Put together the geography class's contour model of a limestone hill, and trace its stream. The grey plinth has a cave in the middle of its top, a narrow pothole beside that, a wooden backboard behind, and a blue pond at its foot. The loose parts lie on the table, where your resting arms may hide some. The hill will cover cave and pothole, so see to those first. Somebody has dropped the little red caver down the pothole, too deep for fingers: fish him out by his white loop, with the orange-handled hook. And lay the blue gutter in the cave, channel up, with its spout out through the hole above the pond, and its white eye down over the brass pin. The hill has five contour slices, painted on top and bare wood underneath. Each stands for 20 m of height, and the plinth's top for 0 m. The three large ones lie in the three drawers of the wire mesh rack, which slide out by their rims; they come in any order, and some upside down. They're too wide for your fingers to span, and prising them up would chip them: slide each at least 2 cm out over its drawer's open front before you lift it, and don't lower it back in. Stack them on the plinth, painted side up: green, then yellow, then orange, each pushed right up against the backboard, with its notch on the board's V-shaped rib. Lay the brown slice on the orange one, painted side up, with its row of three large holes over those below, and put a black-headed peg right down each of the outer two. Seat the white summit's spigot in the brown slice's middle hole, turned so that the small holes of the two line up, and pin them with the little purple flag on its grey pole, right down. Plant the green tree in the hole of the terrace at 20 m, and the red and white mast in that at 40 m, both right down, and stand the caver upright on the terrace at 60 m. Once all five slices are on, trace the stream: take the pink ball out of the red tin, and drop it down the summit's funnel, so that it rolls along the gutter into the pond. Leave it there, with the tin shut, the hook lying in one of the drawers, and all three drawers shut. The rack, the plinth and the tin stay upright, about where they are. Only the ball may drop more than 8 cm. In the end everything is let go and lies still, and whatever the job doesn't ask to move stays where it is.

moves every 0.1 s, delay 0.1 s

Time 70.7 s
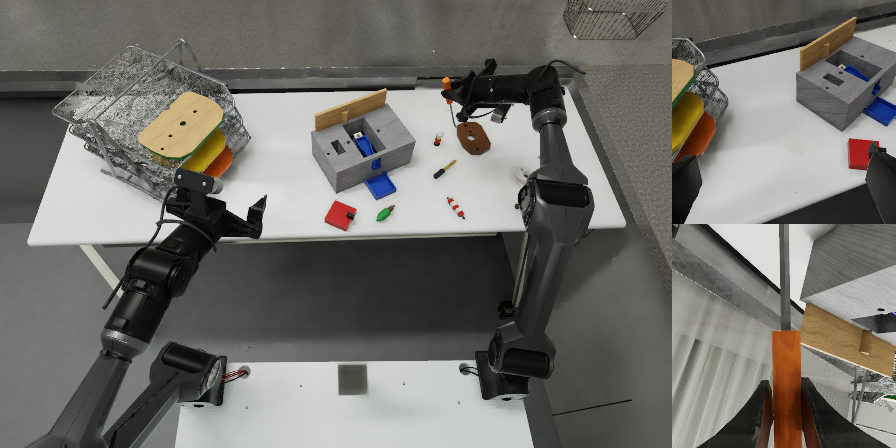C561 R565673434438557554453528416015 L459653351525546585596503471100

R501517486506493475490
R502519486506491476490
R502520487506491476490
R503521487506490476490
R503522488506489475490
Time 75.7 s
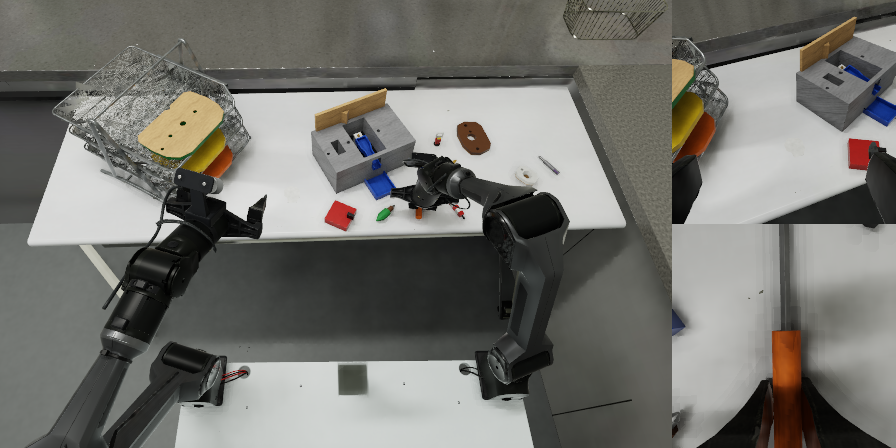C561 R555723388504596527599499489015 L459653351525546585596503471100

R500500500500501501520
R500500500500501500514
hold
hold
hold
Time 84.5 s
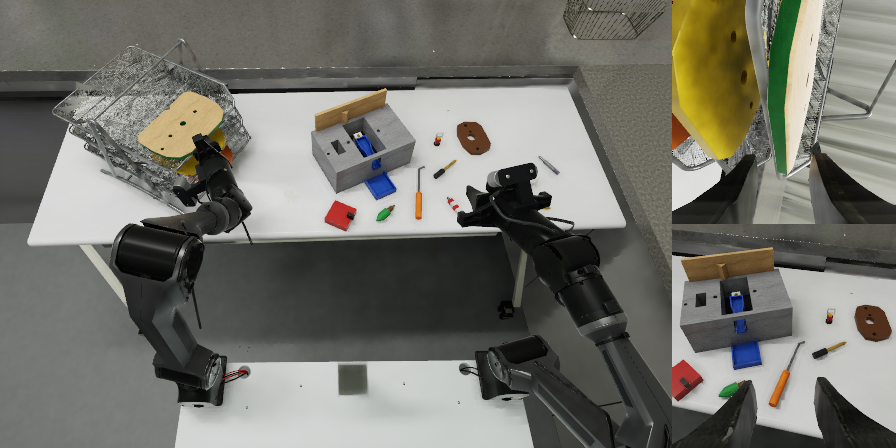C561 R566654356477548585596499526033 L431681401461522590478403513033

hold
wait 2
L497502503
L495503506
L496503506
L498500508
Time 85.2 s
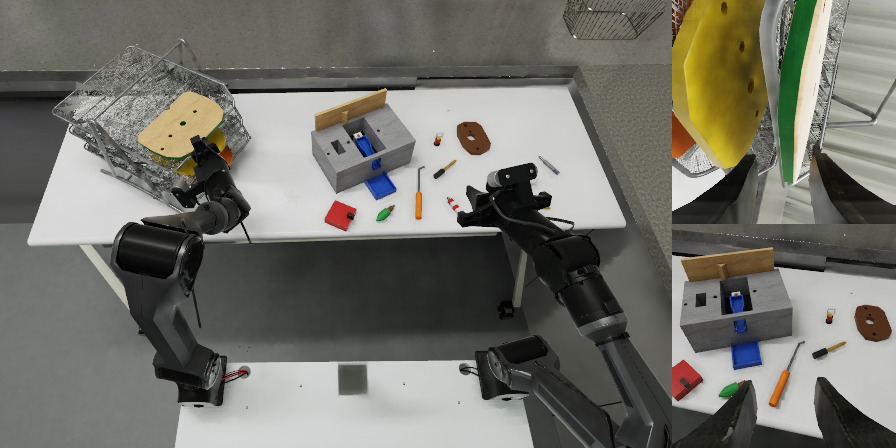C561 R566654356477548585596499526033 L429683401460523589477404514033

L499497510502502501500
L500495511502502501500
L500495511502502501500
L500495512
L500494511
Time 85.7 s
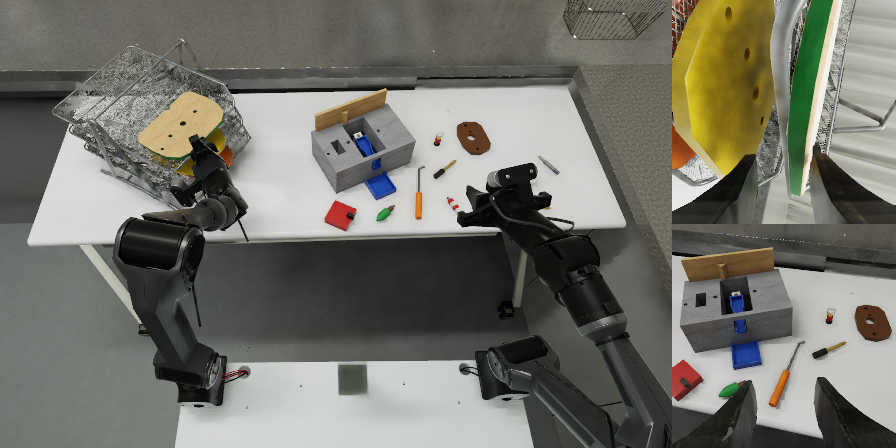C561 R566654356477548585596499526033 L427684403460524589477404515033

L501493508
L502493506
L502493505
L502493504
L502492504
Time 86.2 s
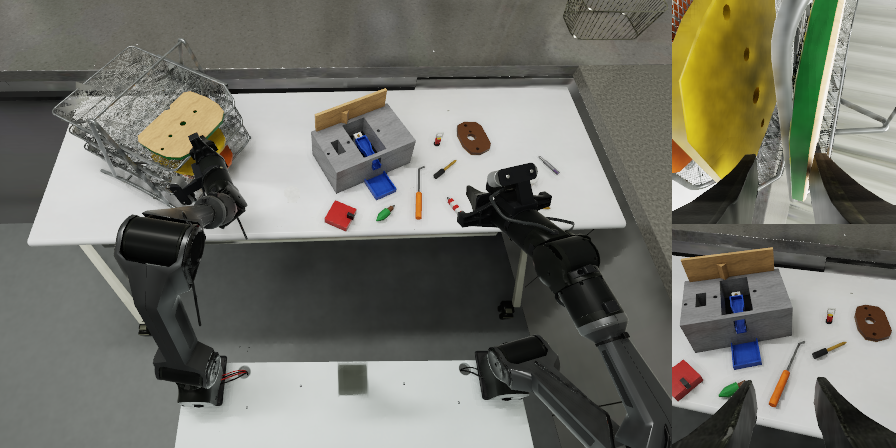C561 R566654356477548585596499526033 L427685405461524589477404516033

L502493503
L501495502
L501497501
L500498500501500500477
L500499500501500500476
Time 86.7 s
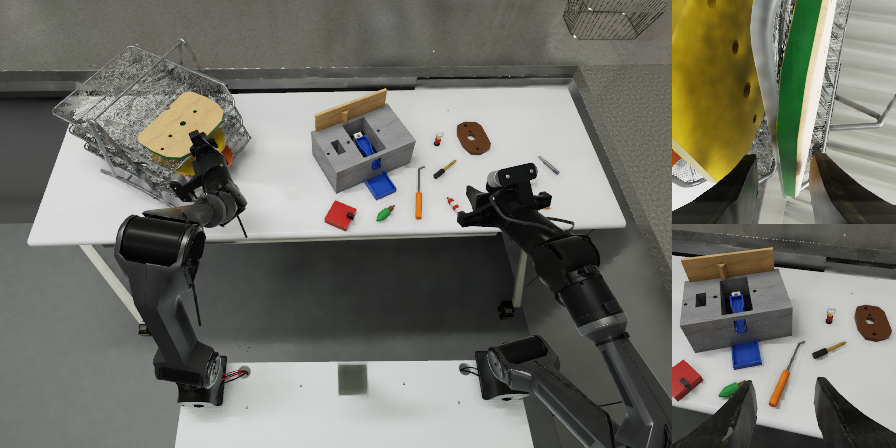C561 R566654356477548585596499526033 L428684406461522589478404514027

L500499500501500500489
L500499500500500500492
L500499500500500500492
L500499500500500500492
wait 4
L500499500500500500514
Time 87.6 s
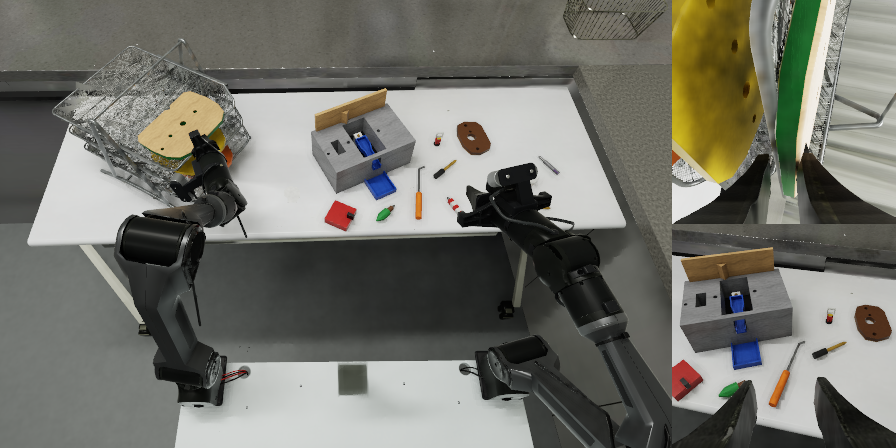C561 R566654356477548585596499526033 L428683406461522589477404514018

L500499500500500500510
L500500500500500500505
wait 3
L501499499
L503499499
L502499499
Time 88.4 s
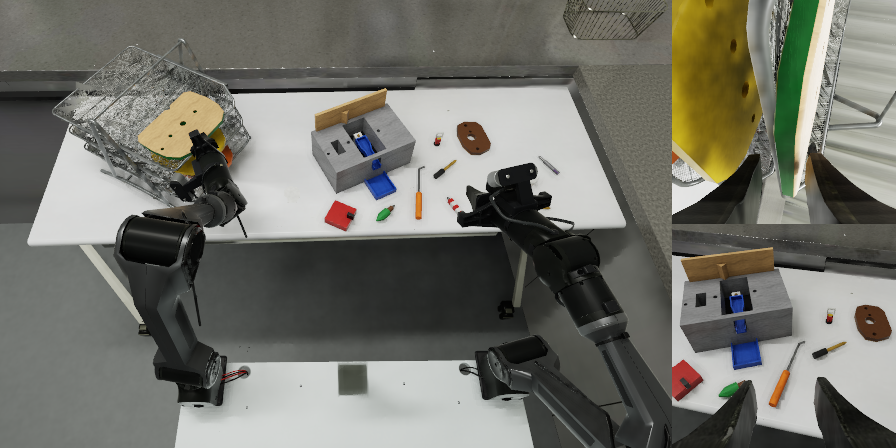C561 R566654356477548585596499526033 L428683406461522590477404514028

hold
L502501499
L502501499
L501501499
hold
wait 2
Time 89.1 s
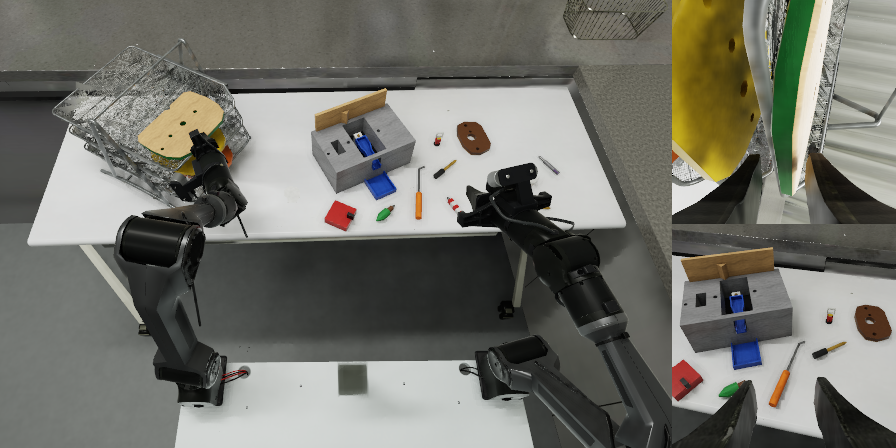C561 R566654356477548585596499526033 L428683406461522589478404514028

L501500500501500500481
L500500500501500500481
L500500500501500500492
hold
hold
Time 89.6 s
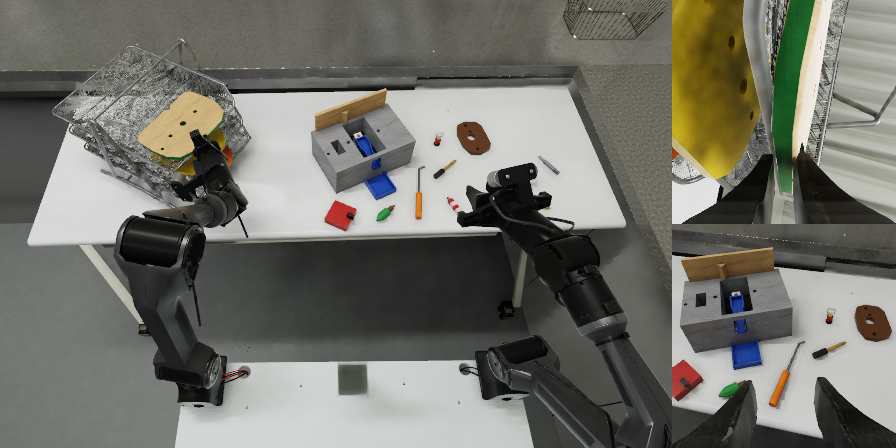C561 R566654356477548585596499526033 L428683406461522590477404514013

hold
L499501500500500500505
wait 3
L500499499
L500497499
L500497499
L500498499
L500498499
L500498499
L500498499
L500498499
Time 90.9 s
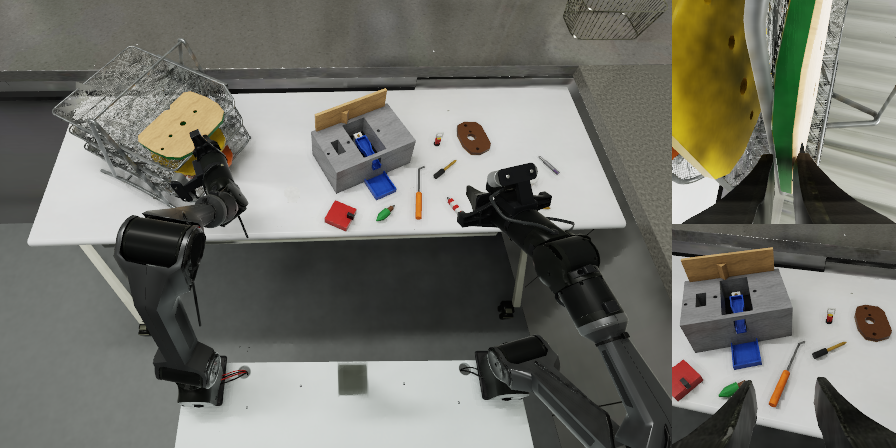C561 R566654356477548585596499526033 L428683406461522590477404514013

hold
hold
L506499497
L512500493
L515500491
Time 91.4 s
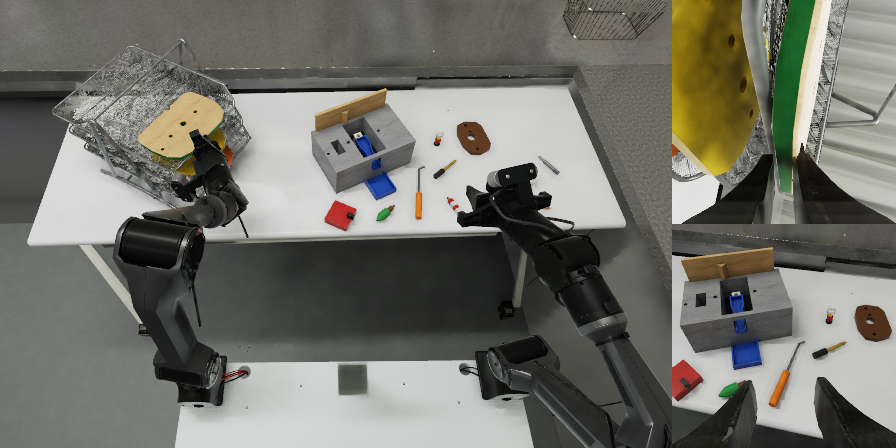C561 R566654356477548585596499526033 L429682405461522590477404514013

L515500492
L512501493
L508501496
L507501496
L508501496
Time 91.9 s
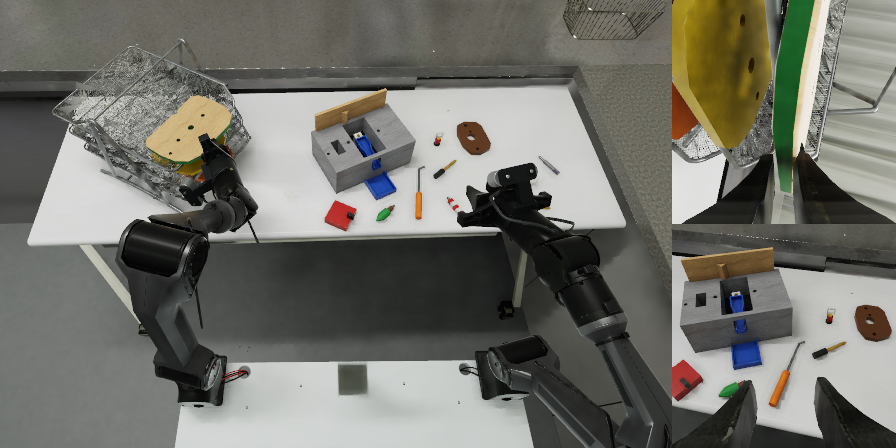C561 R566654356477548585596499526033 L433682402461522589477404513013

L509502495
L509502495
L508502496
L506502498
L504502499
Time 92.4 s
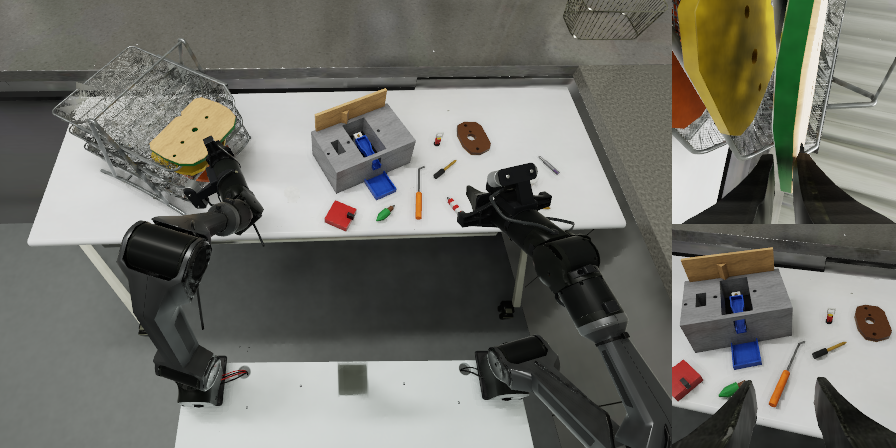C561 R566654356477548585596499526033 L436682401461522589477404513013

L503502500
L502502500
L502502500
L502502500
L502502500
L501502500
L501502500
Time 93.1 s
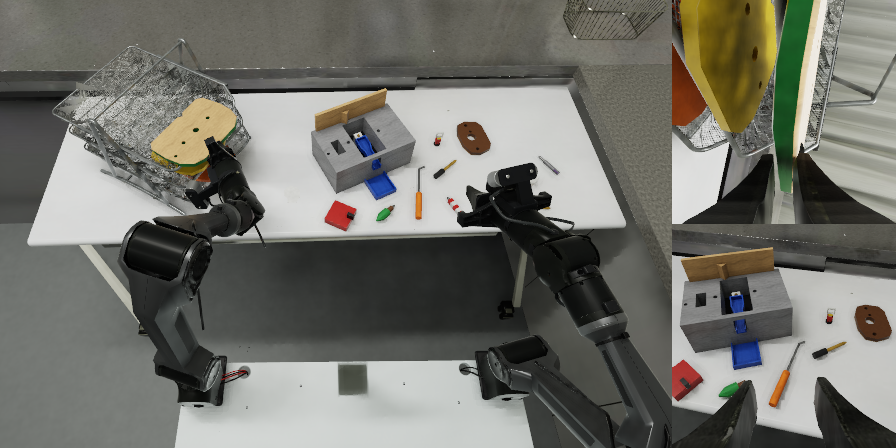C561 R566654356477548585596499526033 L437682400461521590477404513013

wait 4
L500501501499500500517
L500501501499500500517
L500501500500500500510
hold
hold
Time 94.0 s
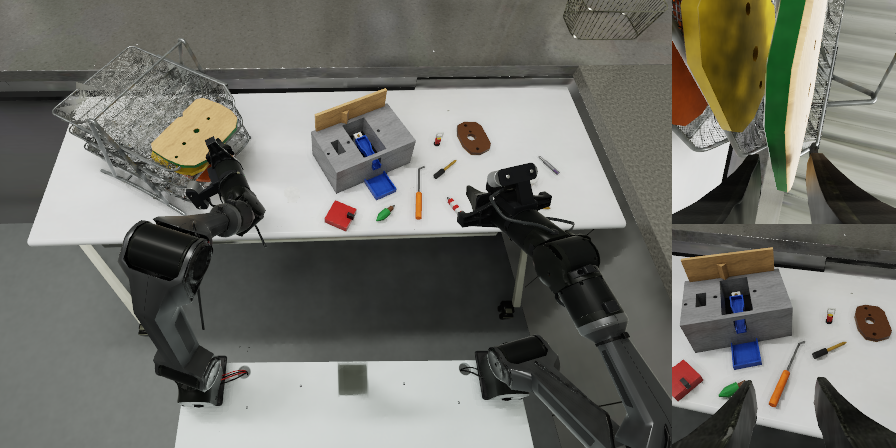C561 R566654356477548585596499526033 L437682400461521590477403513029

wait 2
L492500496
L485500491
L480500487499499500508
L477497485500499500508
L482498494
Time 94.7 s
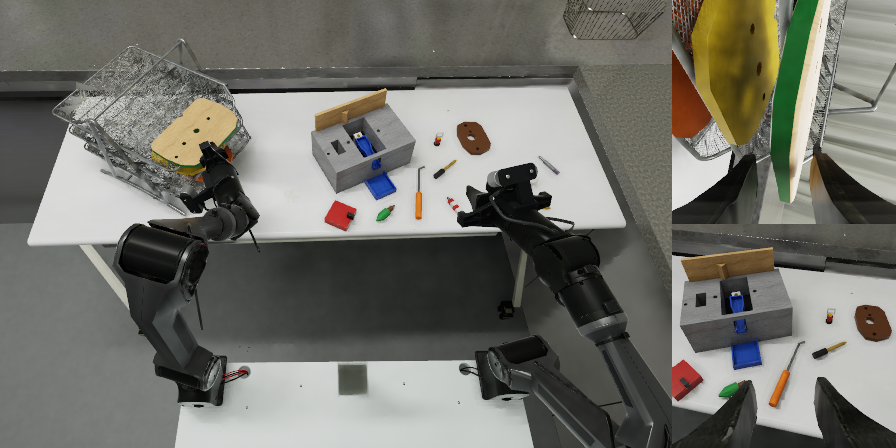C561 R566654356477548585596499526033 L433682398461522589478403514035

L486501502
L491498506500500499496
L493496507
L495491506499499499490
L497487504500500500492
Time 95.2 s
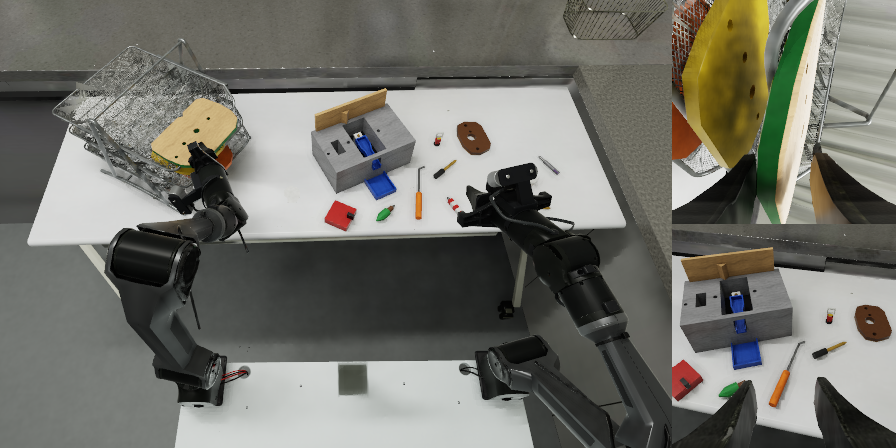C561 R566654356477548585596499526033 L429682398460522589477404513032

L497484503500499500488
L495480502501499499491
L494482502502498499484
L495486501502498499487
L495491501502498499493
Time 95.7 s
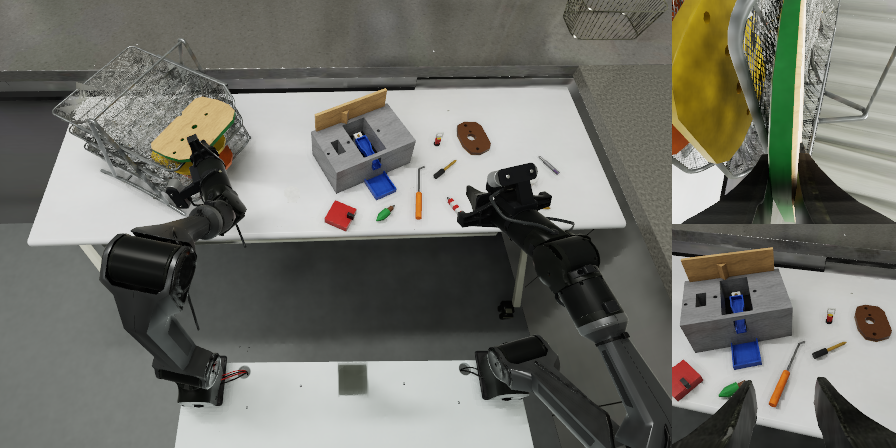C561 R566654356477548585596499526033 L429678399461522590479403515013

L496497500501498498494
L496497500501499498494
L496497500501498498494
L497497500
L497497500
L498498500
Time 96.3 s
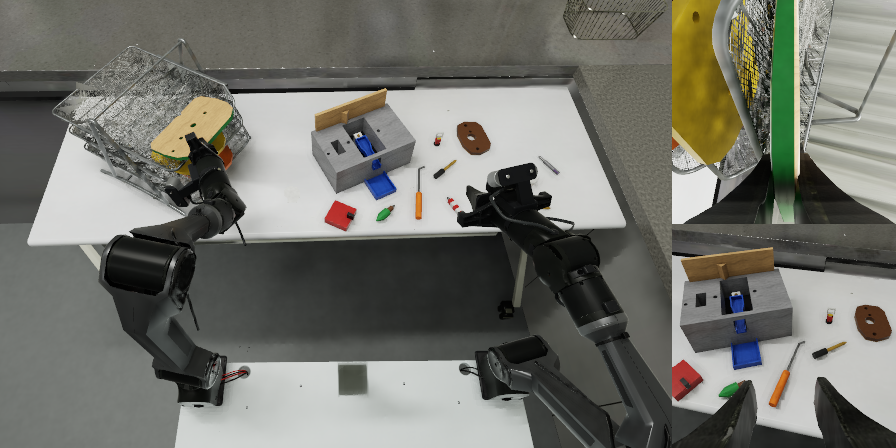C561 R566654356477548585596499526033 L429677399461522589478403514012

hold
hold
hold
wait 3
R486502506497500505500 L499498500
R473504513493500510500 L499495500
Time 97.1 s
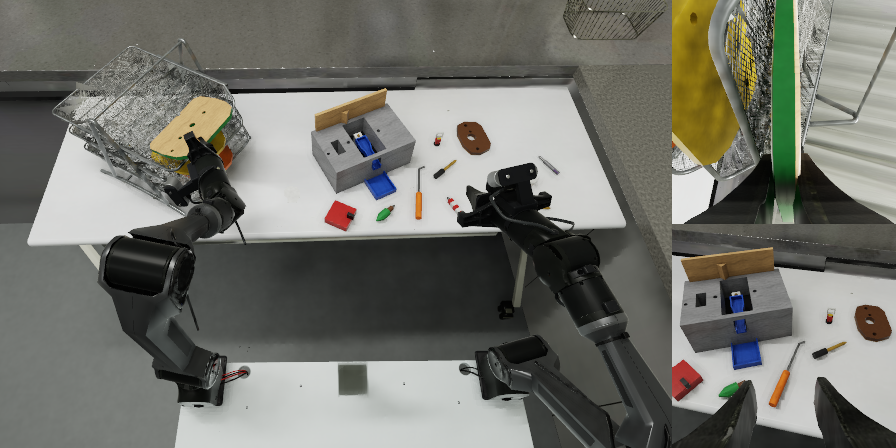C561 R566654356477548584596500526033 L428676399460522589477403513012

R468504515492501513500 L500494500
R466502517493501514500 L500492500
R463501519493501515500 L501490500
R467499517494501513500 L501490500
R466498517494501514500 L502488501
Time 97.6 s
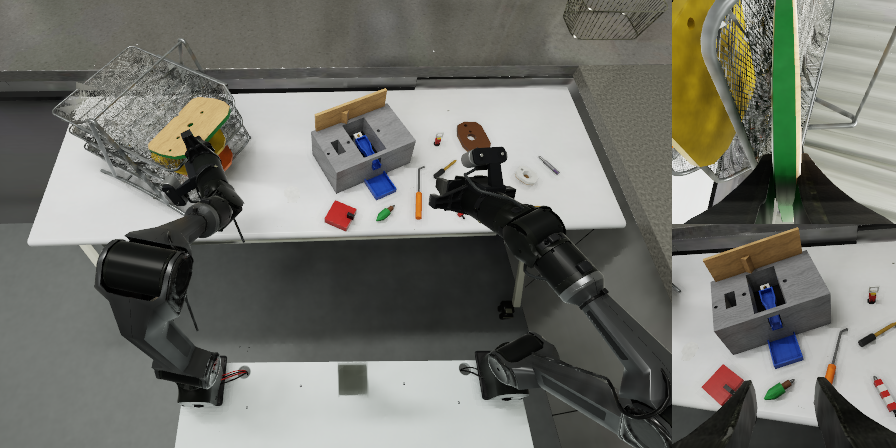C561 R552658363469556577595520523033 L427675398460523588476404514012

R464499517493501514500 L502486501502501502490
R467498515494501514500 L502485502502501502490
R465497514494501515500 L511486497502502502490
R463496515493501516500 L520487493503502502490
R466495514494501515500 L523489492503502502490
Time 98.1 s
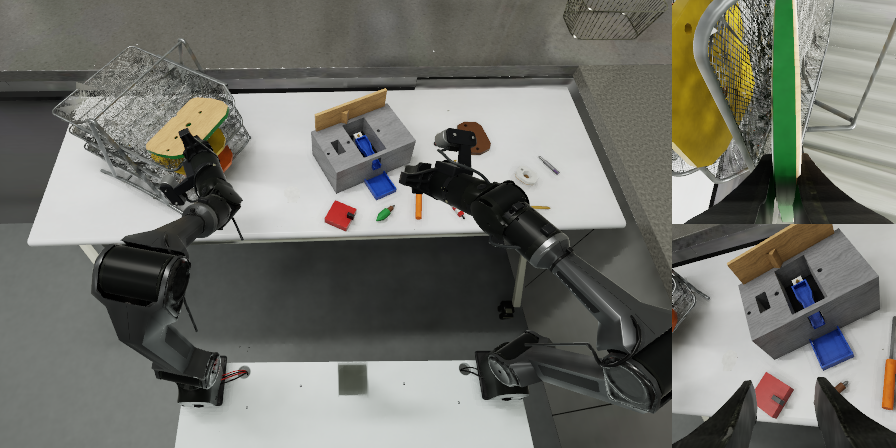C561 R538661370462559571591539516033 L428674397459525588475404515012

R465495514494501515500 L525491490502502503490
R463494514494501516500 L525493487502501503490
R467492512495500515500 L522493488502501503490
R466490512495500516500 L523493488502501503490
R463489513494500517500 L524493487502501503490
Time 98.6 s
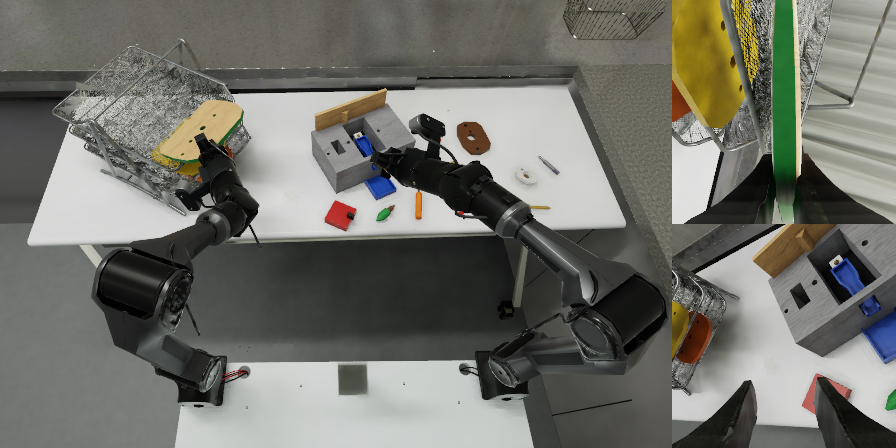C561 R524664378453560564582557507033 L436672393460524588475404515012

R466488511496500515500 L522494488502502503490
R466488511495500515500 L523495488501502504490
R464486512495500516500 L525495487501502504490
R467484510496500515500 L524495488501502504490
R465483509496500516500 L526496492501503502490
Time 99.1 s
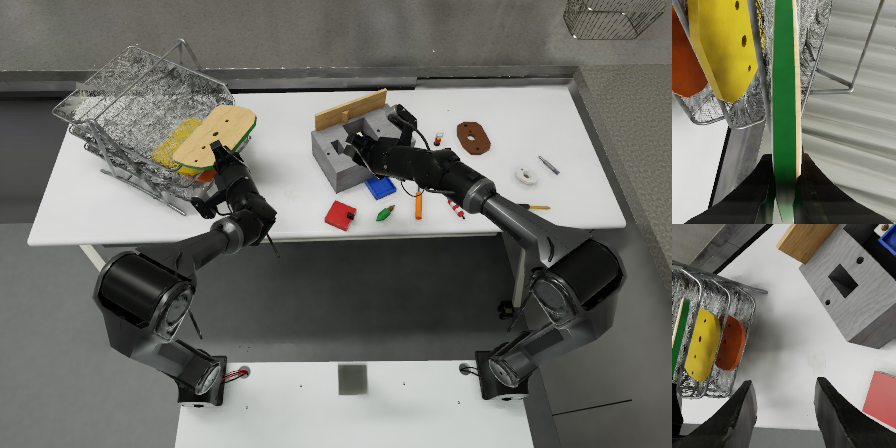C561 R509668385443558558569572496033 L445672388459524588475404514012

R463482510495500517500 L530497495502504500490
R467480508496500516500 L530497498502505500490
R467479507495500516500 L536498507503507496490
R465477507495499517500 L541502514502509493490
R466475505496499517500 L543504517502510491490
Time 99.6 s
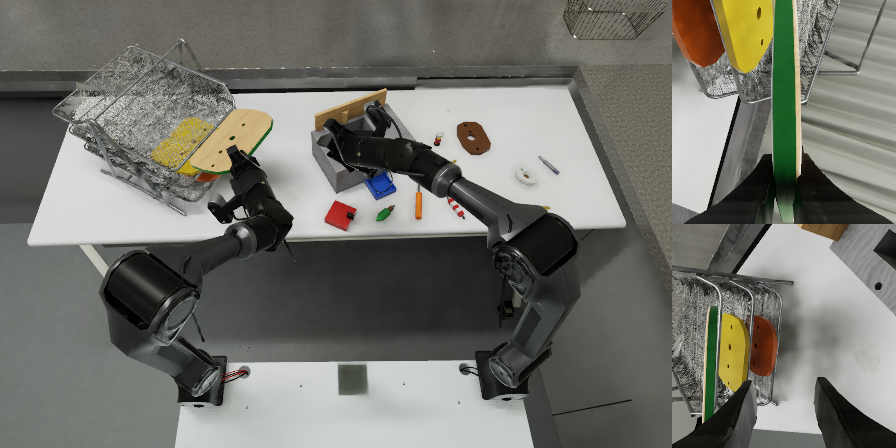C561 R495671393435554554555582484033 L454672387462525589470406514012

R478474498499498512500 L543505516502511491490
R489471492501497508500 L539504514502510493490
R495467489503497505500 L535502512502509494490
R497466488504497504500 L531500510502509496490
R498468488504497504500 L528499509502509497490
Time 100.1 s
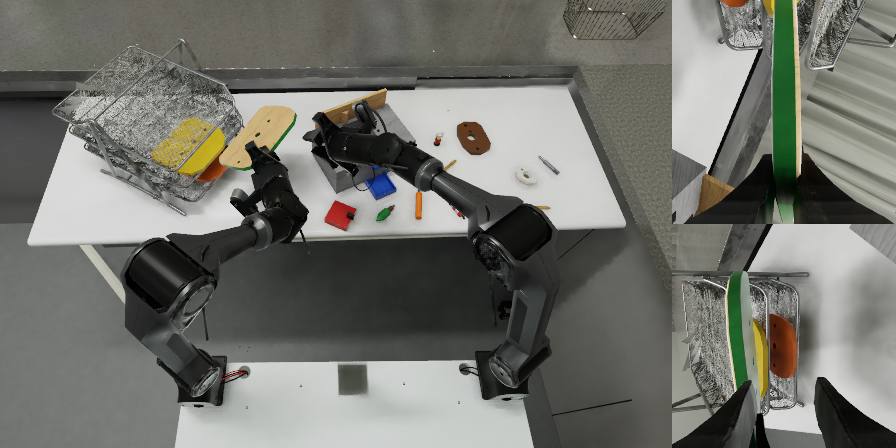C561 R489673397431550552546586478033 L465675392472529591458411516012

R498469487504497504500 L525498508502508498490
R498471488504497503500 L524497507503508499490
R499479490502497502500 L521495505503507500490
R499490494 L518495503503507501490
R500497497 L515494502503506502490
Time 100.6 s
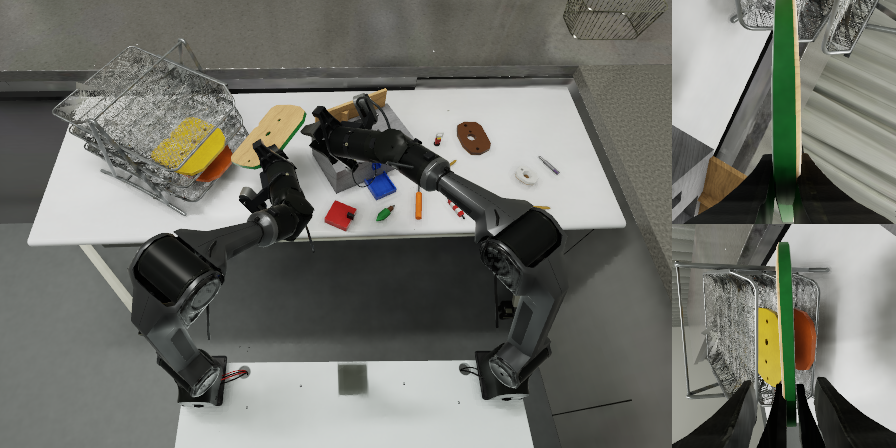C561 R488666394429547552544588482033 L469676394476531592454413517012

L514494502502506502490
L514494502502506502490
L513494502502506502490
L511495502502505502490
R499503502 L507497501501503502490
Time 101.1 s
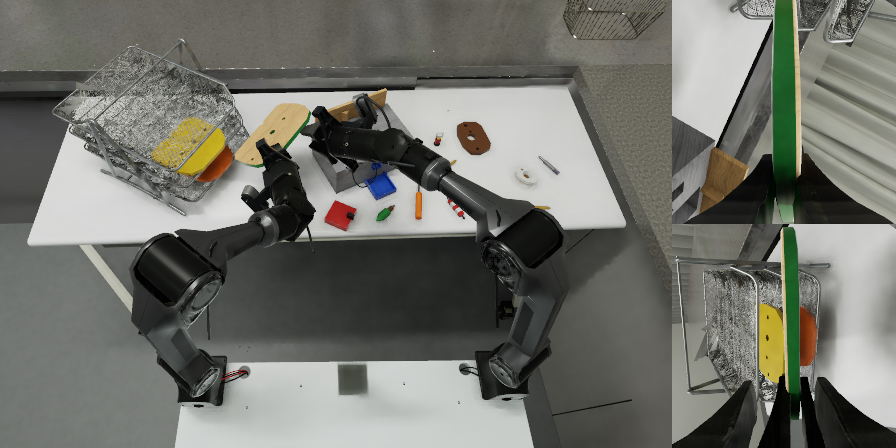C561 R488665393428547552544588482033 L471676394479530593455412517012

R498505503 L503498501
R497507504
R497508504
R497508504
R498507504
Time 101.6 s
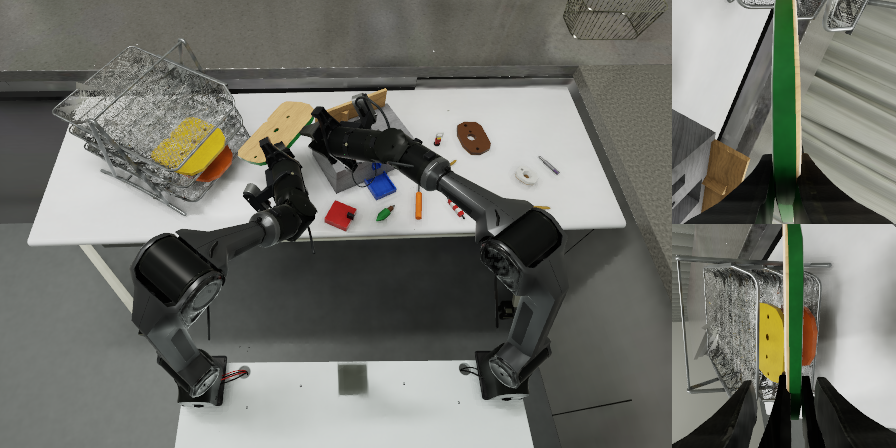C561 R487665394428546551545588483033 L473675395480529594456412518012

R498506503
R499505503
R499505503
R499504502
R499503501
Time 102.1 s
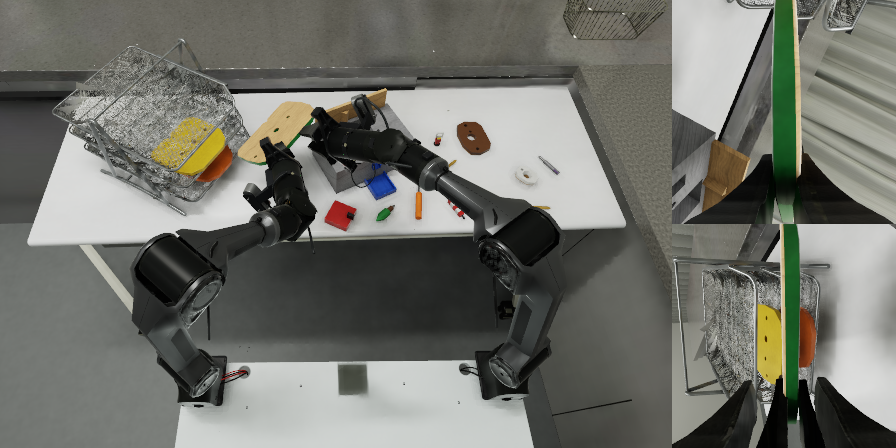C561 R487667394428547552544588483033 L473675395480529594457412518012

hold
hold
hold
hold
R492505505
R485509510
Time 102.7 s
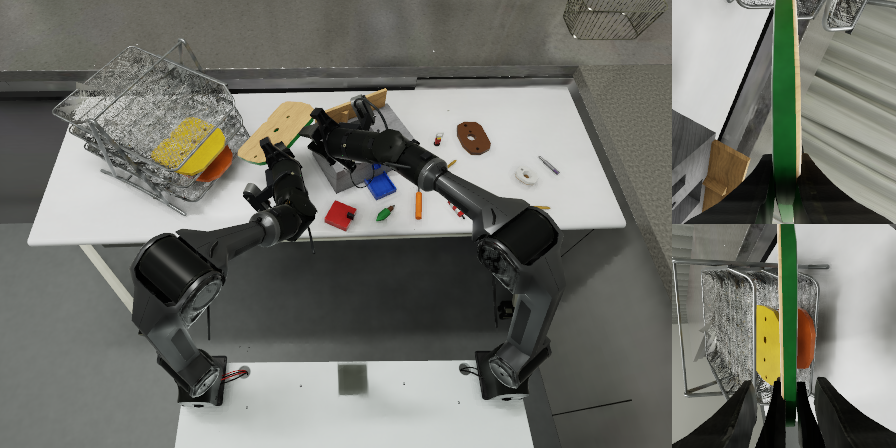C561 R487667395428546552544588483033 L473675395480529594457412518012

R485509510
R487508509
R490506508
R492502507
R493501506
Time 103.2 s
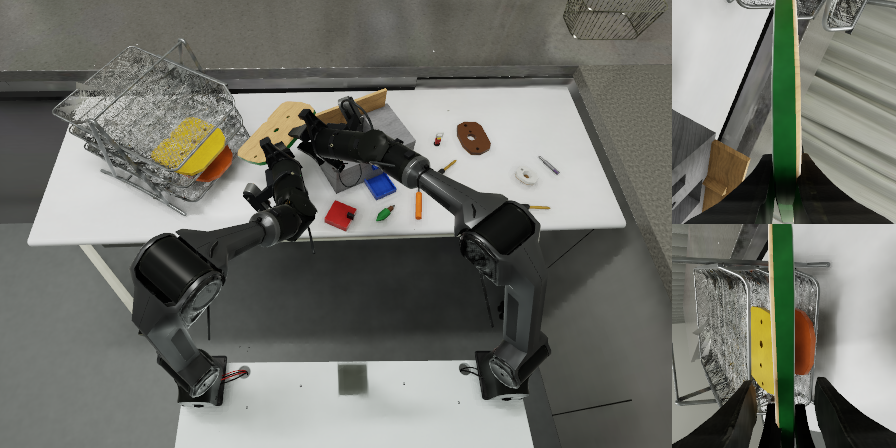C561 R481672398428547551545588482033 L473675395480529594457412518012

R494499506
R495499505
R495499505
R495498505
R495498505
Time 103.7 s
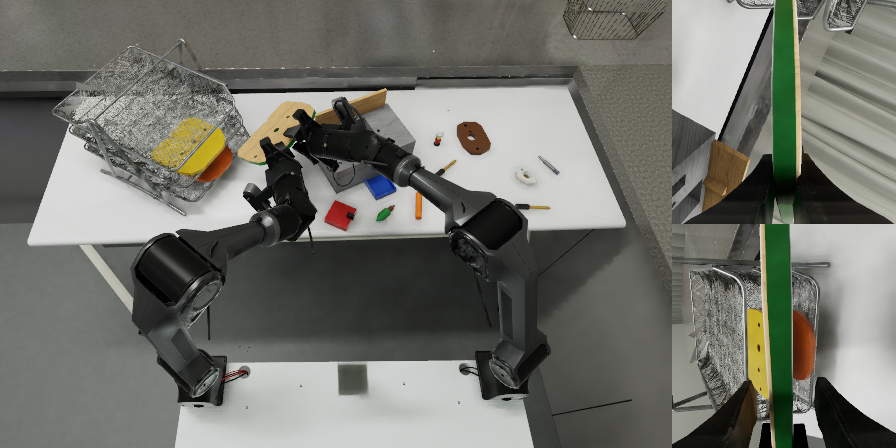C561 R478674400428548551545587481033 L473675395480529594457412518012

R497496504
R499495502
R501494501
R501493500
R501493500
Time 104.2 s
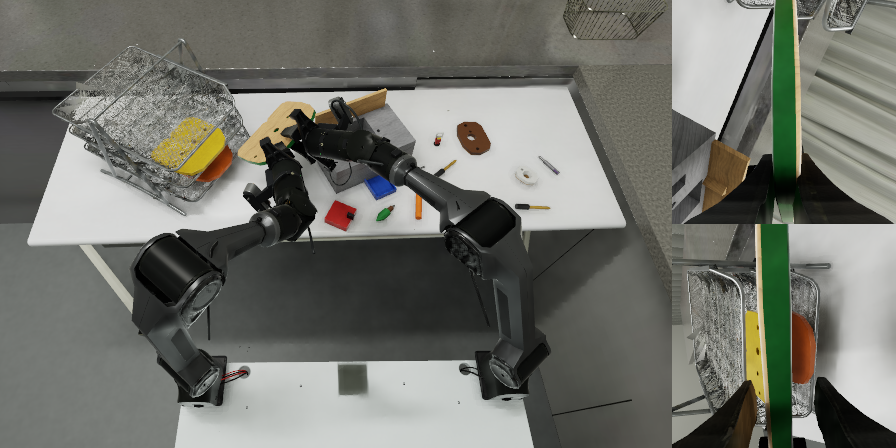C561 R477675401428548551545587481033 L473675395480529594457412518012

R501493500501500500472
R501494500501500500472
R501495499501500500486
R501497499500500500495
R501497499500500500495
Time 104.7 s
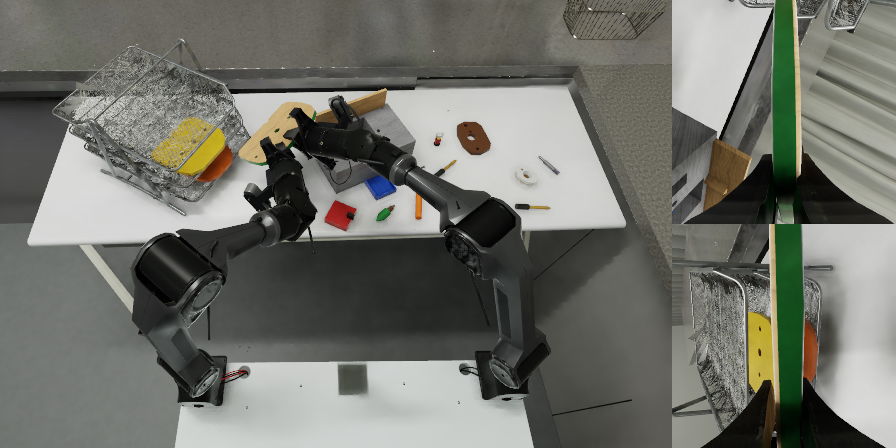C561 R477675402429547552545588482012 L473675395481529594456412518012

R501497499500500500495
R500497499
R500498499
R500498499
R500498499
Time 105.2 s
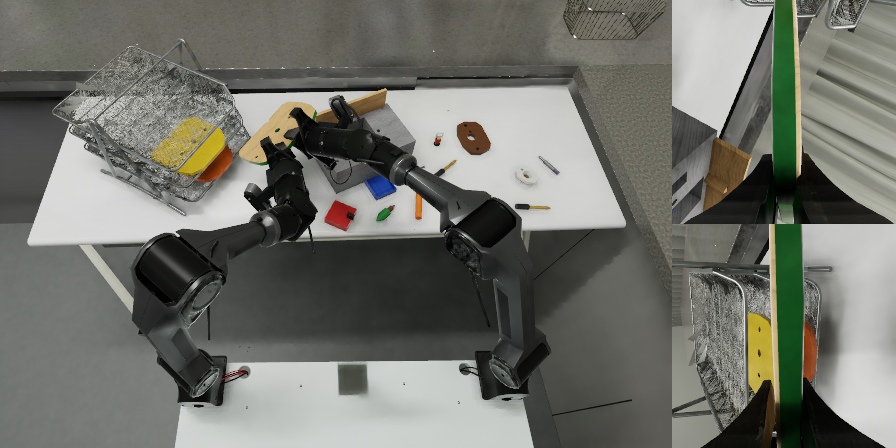C561 R477674402429547552545587482012 L473675395481529594456412518012

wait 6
L500501499500500500522
L500501499500500500522
L501501500500500499515
R501497503 L503503500
R501496504502502501490 L503504500
R501497504 L503504500
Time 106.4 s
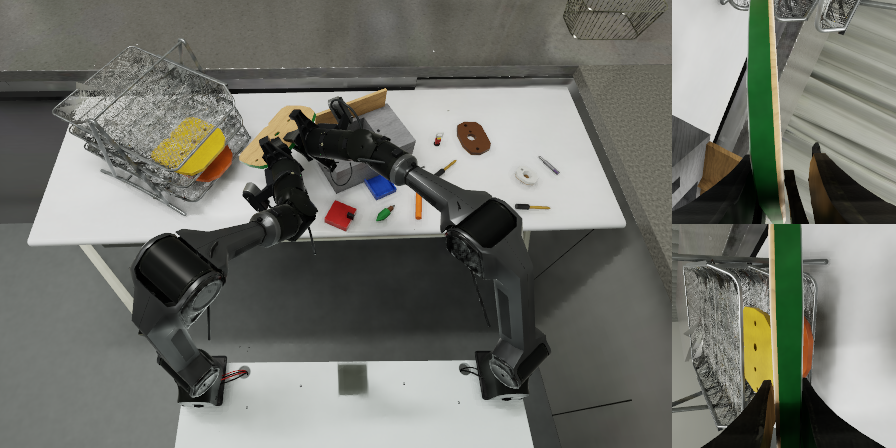C561 R477675400428549550546587481012 L472674395479527594457411516032

R501497503 L503503500
R500498502 L504501492
L505498485
L505496478
L504495474
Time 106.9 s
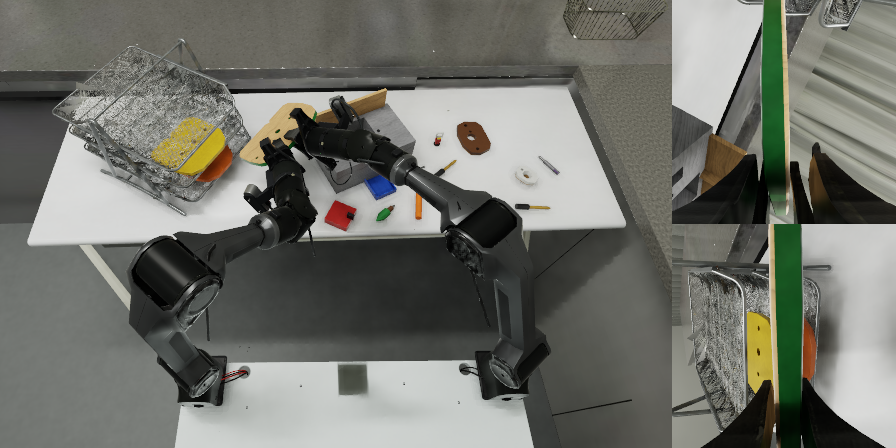C561 R477675401429548552545587481012 L474673393481528594456412517032

L501498481
L500499482
L500500482
L501500482
L501501484
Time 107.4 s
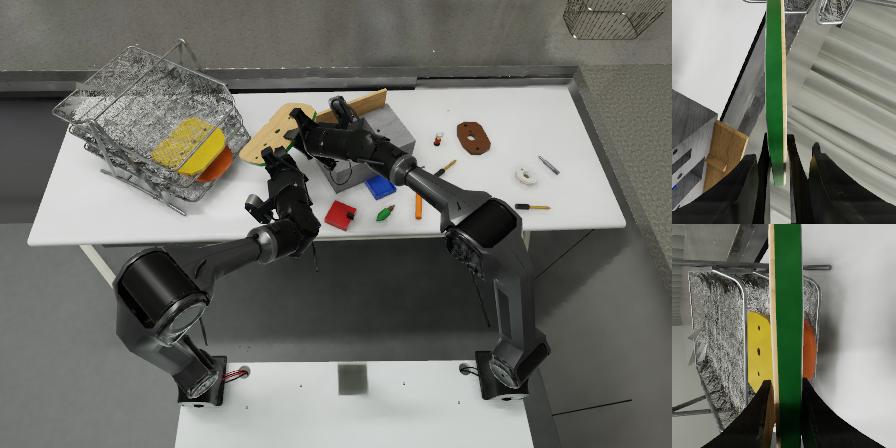C561 R477675401429548552545587481012 L475670385482527595455412516032

L500502487
L500503488
L500503489
L500504489
L500504490498500502500
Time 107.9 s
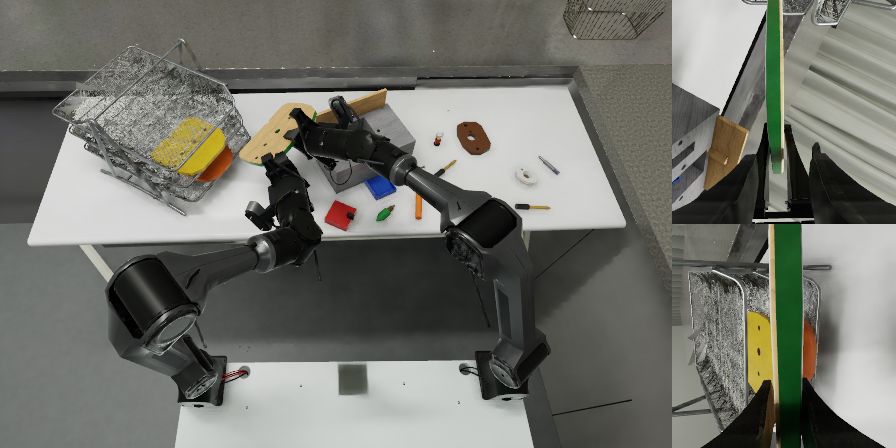C561 R477675401429548552545587481012 L476668381481527595454412516032

L500505493498500502500
L500505495498500503500
L500506497498499503500
L500506497498499503500
L500506498
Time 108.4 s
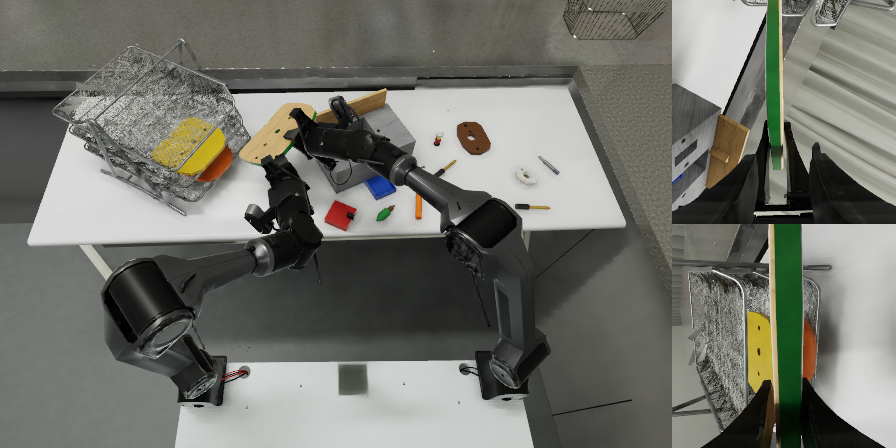C561 R477675401429548552545587481012 L476668379481527594455412516032

L501506498
L501505499
L500505499
L500504500
L500503500
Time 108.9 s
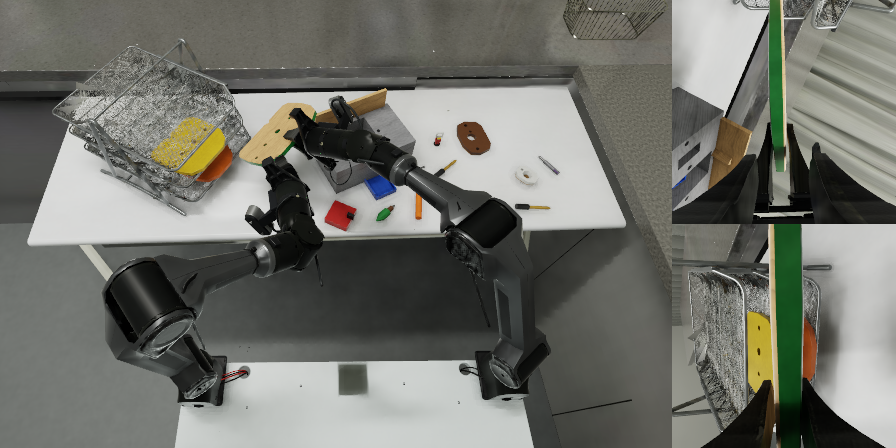C561 R477675401429548552545587481012 L476669378480528594456412517032

L500502500
hold
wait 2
L497499497500507504500
L495497494500513509500
L495493492501518513500
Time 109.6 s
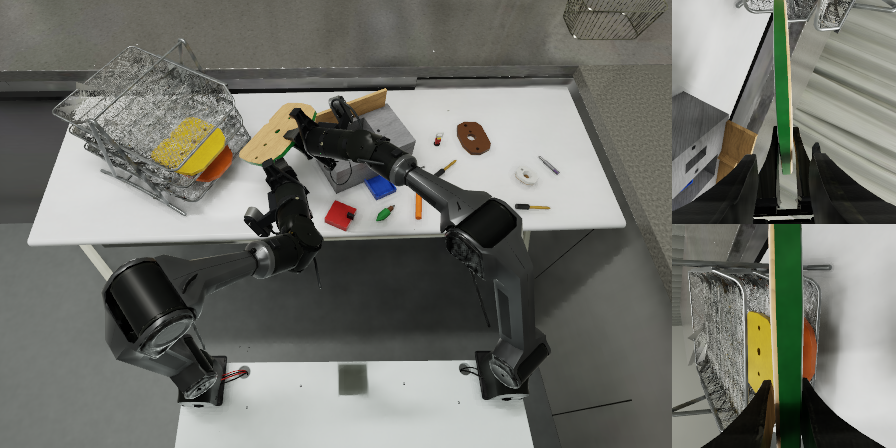C561 R477675401429548552545587481012 L476670377482529594459411519032

L496489492502520515500
R508492498507498496490 L496489492502521516500
R515484494514497492490 L496490491502520516500
R521479493519496489490 L496490491503519517500
R523478495521497488490 L496490490503518517500
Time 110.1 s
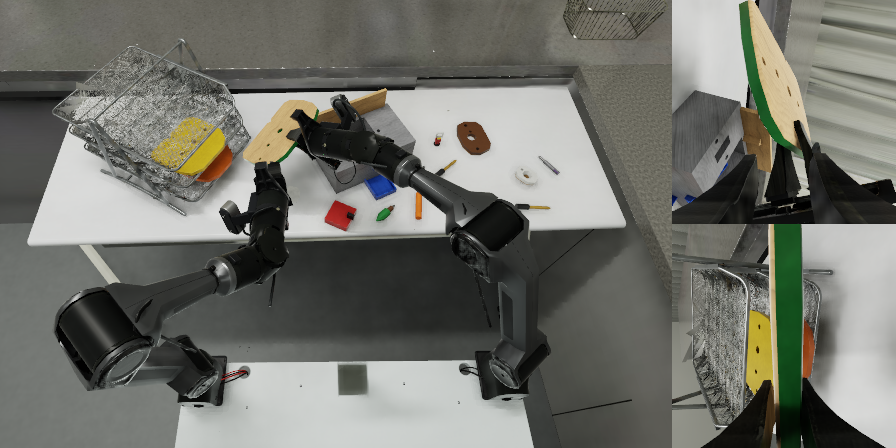C561 R479672400430547554549586489012 L473667373502526597485405526032

R523482497522497486490 L496490490503517518500
R523486498521497485490 L495491490504516519500
R523490499521497484490 L494492490504515520500
R522492500521497484490 L494492490504514520500
R522493501521498483490 L494492490504513521500
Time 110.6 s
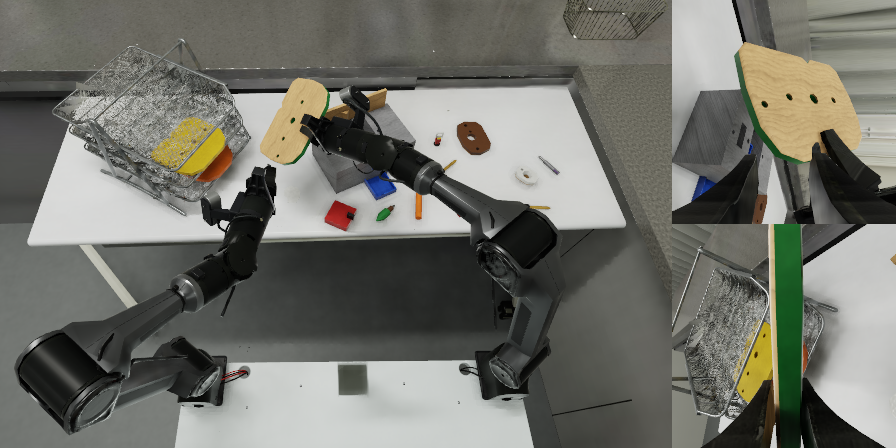C561 R487663397433541562562576517012 L470664368519525595516404522032

R522494502520499483490 L493492491505512521500
R522496503519499483490 L492492491505511521500
R522498504520499482490 L492492491505510521500
R520501504519498481490 L492492492504509521500
R519504504519498481490 L492492493504508521500
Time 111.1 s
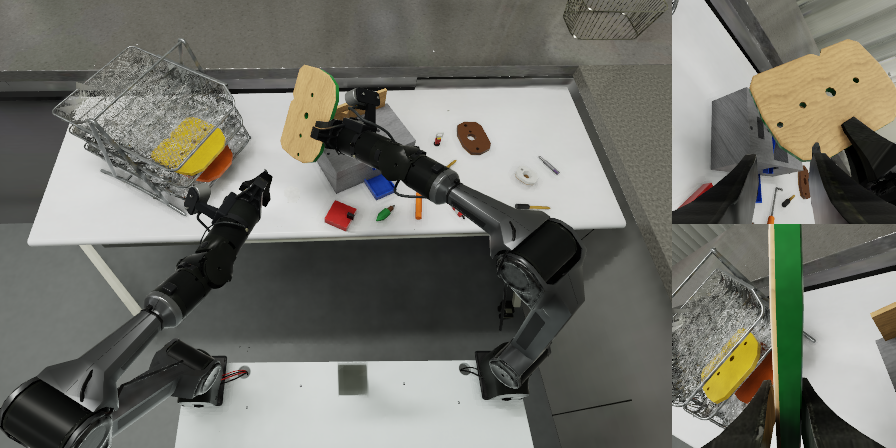C561 R495658395437537569574555538012 L468662364529526592549413510032

R520502506519498481490 L492490493505507520500
R521500509521500482490 L493487494506507520500
R521501510521500481490 L492485495506506520500
R520502511520500481490 L491485496505506520500
R519504510519500480490 L491484496505506519500
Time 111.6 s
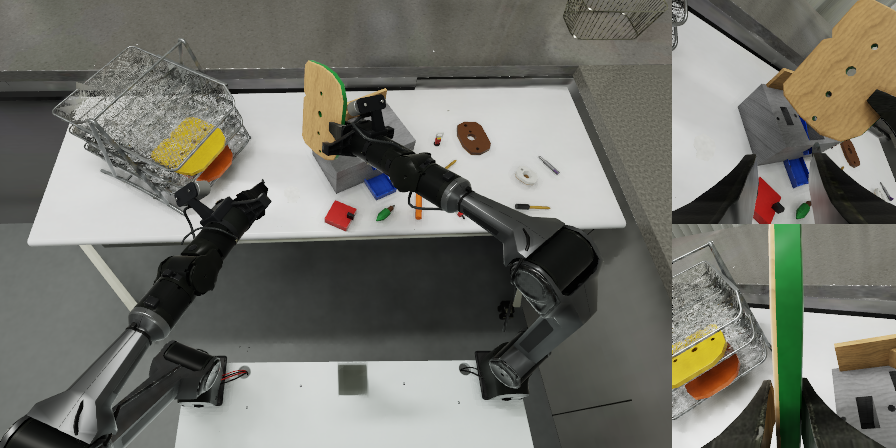C561 R502657395442532575582525552012 L465661359532533589575434497032

R518505510519500480490 L492484496505506519500
R518506510519500480490 L493484496505506519500
R518506510518501480490 L493484496505506519500
R518506510518500479490 L494484496504505519500
R518506510517500479490 L494484497504505519500
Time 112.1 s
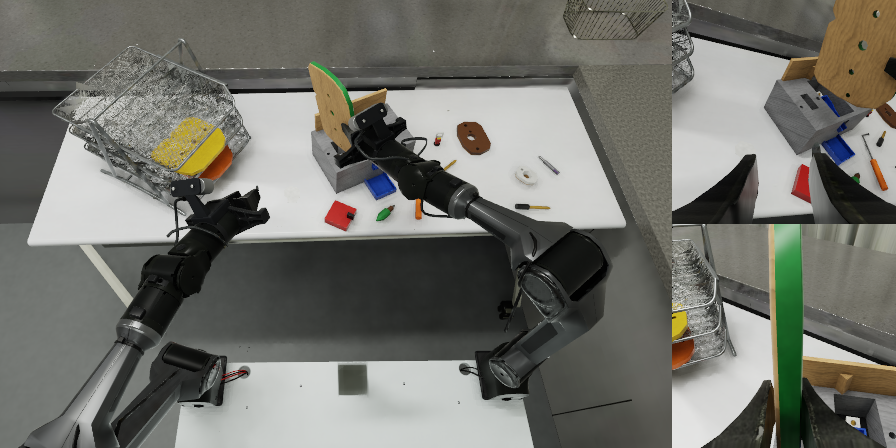C561 R508658396447528580581490558012 L462659355531540586592464484032

R518507510517501480490 L495485497504505518500
R517508510517501479490 L497485496503507517500
R516510511517501478490 L498485495503507518500
R516511511516500478490 L498485495503507518500
R516511511516500478490 L499487499502504510500
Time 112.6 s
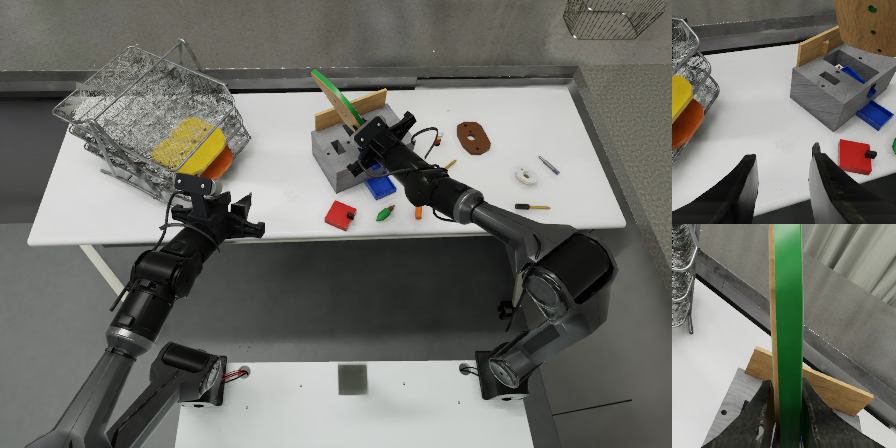C561 R514659397452525584572457554012 L459657351525548584596496473032

R516512511515500478490 L502489502501502503500
R515513512515500478490 L505490503
R514515512515500478490 L505490504501500495500
R513518513514500478490 L506490504501500494500
R513522514513500477490 L506490504501500494500
